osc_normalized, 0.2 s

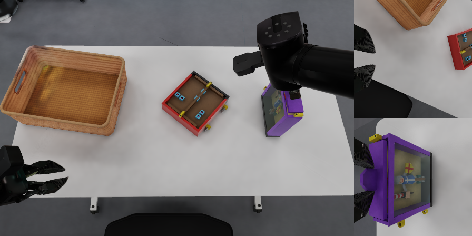R 531 -363 205, 0 -50 -87, 100 -1 0, 40. L 267 296 160, 29 -49 -82, -86 -52 0, 21. Camera 146 -6 872, 39 -1 -92, 2 -100 2

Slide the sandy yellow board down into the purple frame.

[0.003, -0.001, -0.012, 0.000, 0.000, 0.000, 1.00, 0.000, 0.000, 0.000, 0.000, 0.000, 0.000, 0.55]
